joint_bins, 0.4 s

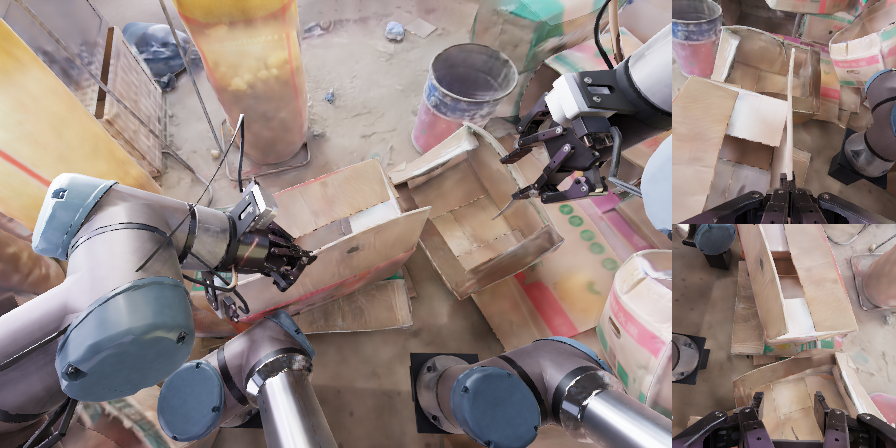R joints -72 -59 -103 -98 97 102, 316 -257 600, 12 16 -98, 98 12 14, 53. L joints -56 -37 -127 -122 56 -79, 222 60 487, 14 -58 -80, -89 -43 17, 1. Camera 75 0 941, 43 2 -90, 2 -100 -2

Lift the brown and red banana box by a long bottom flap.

128 128 128 128 128 128 152 128 128 128 128 128 128 118
